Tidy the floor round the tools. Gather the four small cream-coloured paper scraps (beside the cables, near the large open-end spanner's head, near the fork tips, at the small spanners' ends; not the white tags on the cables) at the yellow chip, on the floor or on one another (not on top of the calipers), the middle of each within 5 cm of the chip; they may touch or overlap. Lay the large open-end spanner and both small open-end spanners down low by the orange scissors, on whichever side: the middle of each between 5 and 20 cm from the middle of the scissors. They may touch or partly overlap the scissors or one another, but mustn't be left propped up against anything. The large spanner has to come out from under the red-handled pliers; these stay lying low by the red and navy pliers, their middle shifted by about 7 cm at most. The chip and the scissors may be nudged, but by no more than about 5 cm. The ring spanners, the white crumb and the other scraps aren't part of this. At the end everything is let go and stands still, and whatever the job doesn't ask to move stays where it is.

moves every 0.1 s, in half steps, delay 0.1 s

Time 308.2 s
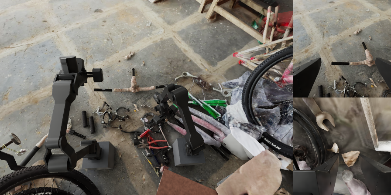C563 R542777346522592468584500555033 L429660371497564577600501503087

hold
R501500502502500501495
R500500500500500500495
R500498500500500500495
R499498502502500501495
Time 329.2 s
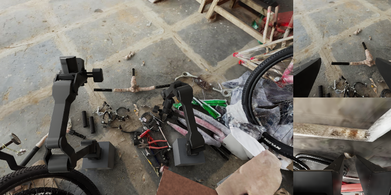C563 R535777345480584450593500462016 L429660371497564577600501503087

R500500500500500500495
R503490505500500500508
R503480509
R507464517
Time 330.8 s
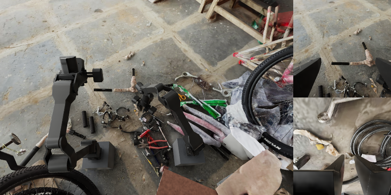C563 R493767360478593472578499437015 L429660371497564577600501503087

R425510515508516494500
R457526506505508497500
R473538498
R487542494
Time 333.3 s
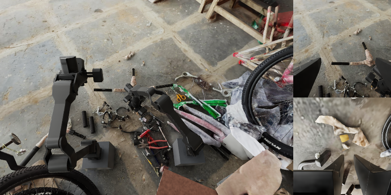C563 R481768361480596479574500432017 L429660371497564577600501503087

R534500402513454498500
R536502388516448496500
R539504378518446495500
R539504378518446497500
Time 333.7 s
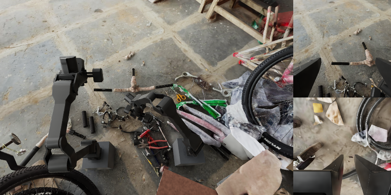C563 R488767342488598482591504459017 L429660371497564577600501503087

R538502380518446497500
R538502380518444497500
R539504378518444497500
R539504378518444497500
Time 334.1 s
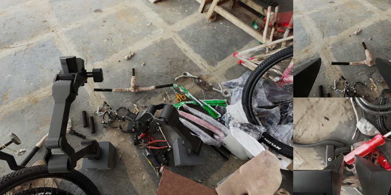C563 R495767319495599490600505497017 L429660371497564577600501503087

R538502382518446497500
R534502387518448497500
R526504414513460498500
R518506441509472498500
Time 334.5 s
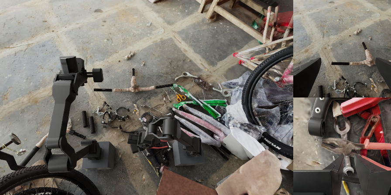C563 R502767297498600501594501534017 L429660371497564577600501503087

R508516473504488499500
R503526490
R502518501
R499504502
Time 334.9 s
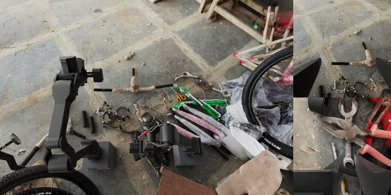C563 R504770292498600504591500542017 L429660371497564577600501503087

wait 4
R501504498
R498508499
R498510499
R500510500
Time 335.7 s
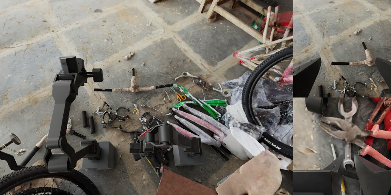C563 R504771292498600504591500542017 L429660371497564577600501503087

R500508500
R499508502
R498508501
R498508501
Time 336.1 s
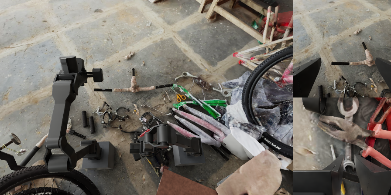C563 R504773292498600504591500542017 L429660371497564577600501503087

R499508502
R498510499
R498510499
R498510501
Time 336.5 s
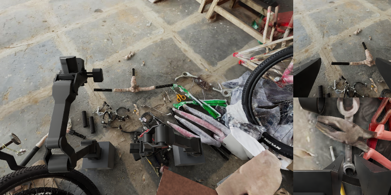C563 R504775292498600504591500542017 L429660371497564577600501503087

R499508502
R498508501
R498508499
R498508499
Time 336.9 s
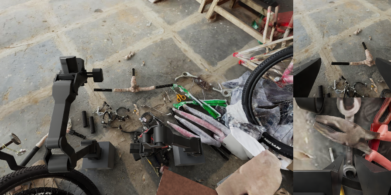C563 R504776292498600504591500542017 L429660371497564577600501503087

R498510499
R500508500
R500500500
hold
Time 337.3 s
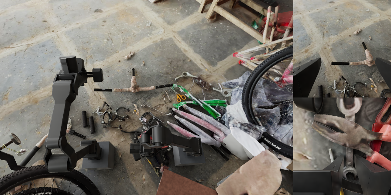C563 R504777292498600504591500542017 L429660371497564577600501503087

R500500500
R500496500
R500496500
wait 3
R500500500500500500483
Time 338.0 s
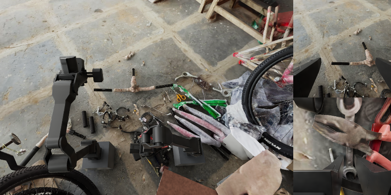C563 R504777292498600504591500542017 L429660371497564577600501503087

R500502500500500500483
R500502500500500500491
R500500500500500500491
R502500501500500500492
hold
R499494496493498496491
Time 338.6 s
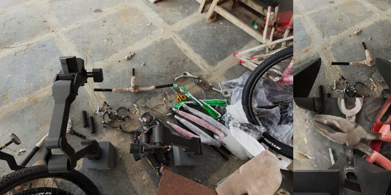C563 R504777292498600504591500542010 L429660371497564577600501503087

R501488490487496494491
R489488486487504496491
R485492487490512497491
R472492488494520498492
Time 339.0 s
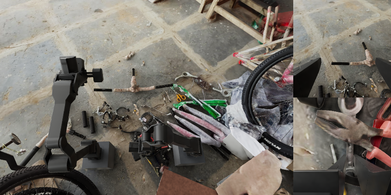C563 R503775291502600497591500541010 L429660371497564577600501503087

R472496488498524499492
R471498487498526501492
R472498488498528501492
R472496488498526499492
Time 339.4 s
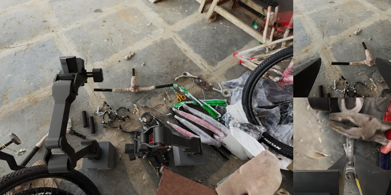C563 R498775288501600495597500525010 L429660371497564577600501503087

R474498484498522499492
R482500476498516499492
R488500469500512500492
R492498464500510500492
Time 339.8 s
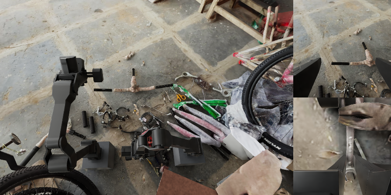C563 R494775284501600494599500512010 L429660371497564577600501503087

R491498466500508500492
R488498463502502501492
R487498459502494501492
R487494459500490500492
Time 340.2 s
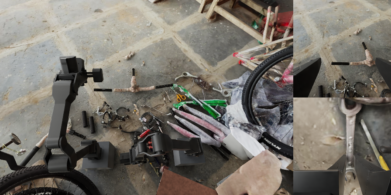C563 R492774277501600495600500509010 L429660371497564577600501503087

R486492462500490500492
R490466476504492501492
R495438490508492502492
R501432504506494502492
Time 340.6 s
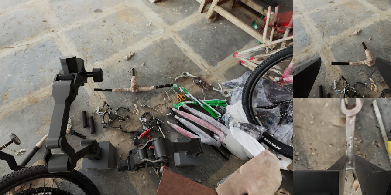C563 R490770270500600497599500515010 L429660371497564577600501503087

R507440511
R520466544
R530486574502500501492
R542498604
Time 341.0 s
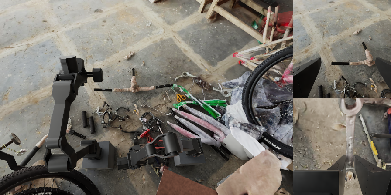C563 R493760276501600499599499517010 L429660371497564577600501503087

R545498616504498501492
R549500621
R547498621504498501492
R547498621
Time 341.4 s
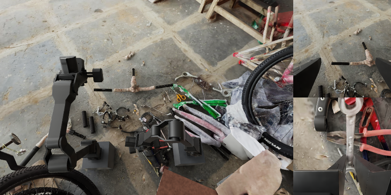C563 R502760298501600499598500518010 L429660371497564577600501503087

R547498621504498501492
R549498623
R547498621504498499492
R547498623
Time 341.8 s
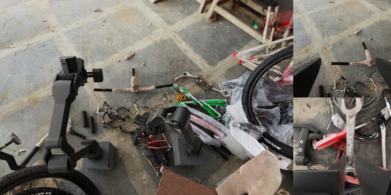C563 R511760322500600500598500519010 L429660371497564577600501503087

R547498621504498501492
R547498621
R547498621502498499492
R547498623504498499492
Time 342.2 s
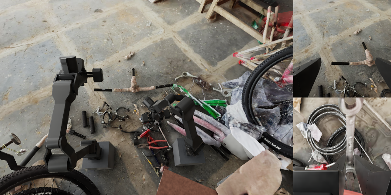C563 R520760345500600502598500519010 L429660371497564577600501503087

R549498621
R549500621504498501492
R547498621
R535510592
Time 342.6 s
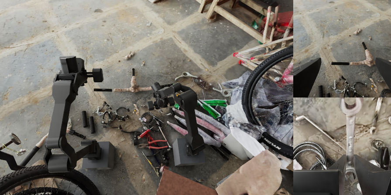C563 R530760369500600503598500521010 L429660371497564577600501503087

R523520563502498501492
R511534534
R505538525
R500546515
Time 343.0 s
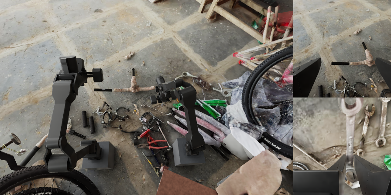C563 R534765380499600503598500522010 L429660371497564577600501503087

R499550510
R498548508
R498540506
R499520504
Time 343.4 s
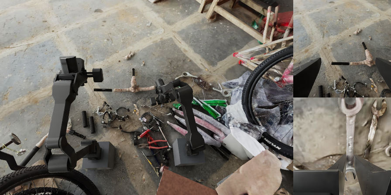C563 R534775381499600503598500522010 L429660371497564577600501503087

R499506502
R499498504
hold
R499498502502500501518
R502500501502500501518
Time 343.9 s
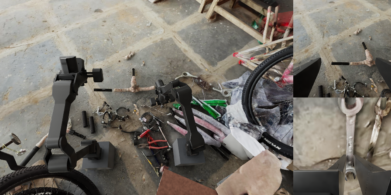C563 R534777381499600503598500522010 L429660371497564577600501503087

R502500501500500500517
hold
hold
hold
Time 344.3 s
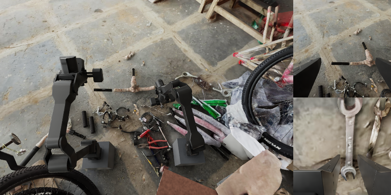C563 R534777382499600504598500522027 L429660371497564577600501503087

hold
hold
R498484499
R499470496
R498454487500498500486
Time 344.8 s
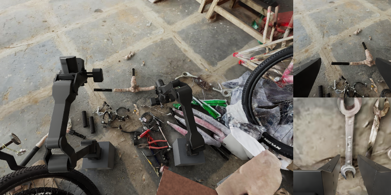C563 R534775382499600503598500522027 L429660371497564577600501503087

R492444479500498500486
R475462453499490498500
R457484429499482498505
R441500405496476499500
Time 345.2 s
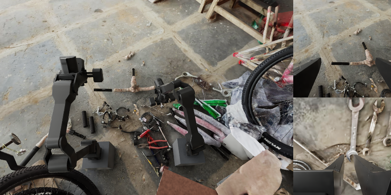C563 R530766375499600503596500527013 L429660371497564577600501503087

R434500394496472499500
R428500391496472499500
R427502388497470497500
R429502389497472497500
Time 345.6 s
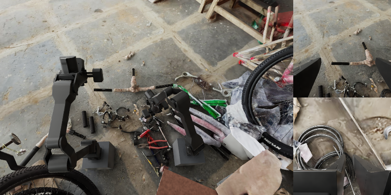C563 R517766355500600500589500545012 L429660371497564577600501503087

R429502389496472499500
R431500389496472499500
R429500389496472499500
R430500391497472497500
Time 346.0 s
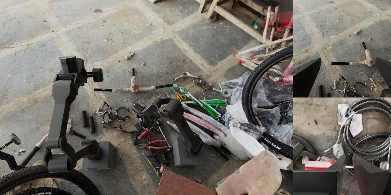C563 R503766333502600499579500562012 L429660371497564577600501503087

R432500394497472497500
R447504419496478499500
R462508440498486499500
R479518473500494500500
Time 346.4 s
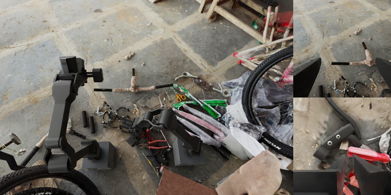C563 R491767315503600497567500574012 L429660371497564577600501503087

R491526489
R499518502
R499506502
hold
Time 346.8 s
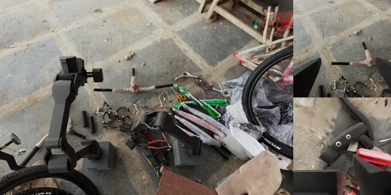C563 R490770312503600497566500575012 L429660371497564577600501503087

hold
R498510499500506500500
R500524500500512500500
R500526500500510500500
R501524498
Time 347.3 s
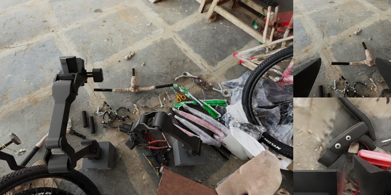C563 R490773312503600497569500572012 L429660371497564577600501503087

R498514499
R500506500
R508502509500498500514
R516502517500500500514
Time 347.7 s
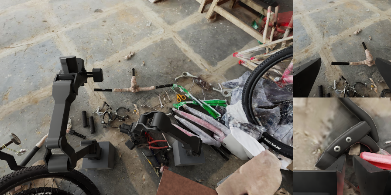C563 R490775313504600497570500571014 L429660371497564577600501503087

R513502512500500500509
R505502504
R503502503
R503502503
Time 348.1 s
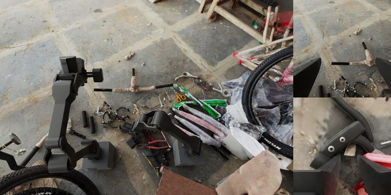C563 R491775314502600496569501572027 L429660371497564577600501503087

R503502503
hold
hold
R499502498
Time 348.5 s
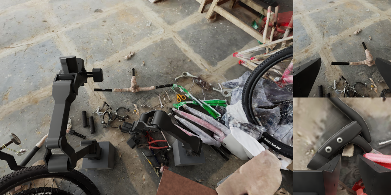C563 R492775314503600497570500572026 L429660371497564577600501503087

R499506496
R499506498
R496506499
R496506501
R498508501
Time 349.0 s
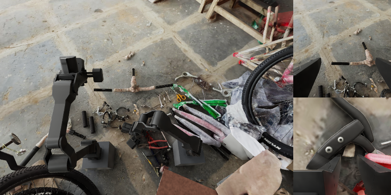C563 R492777314504600497570500572026 L429660371497564577600501503087

R498506499
hold
hold
hold
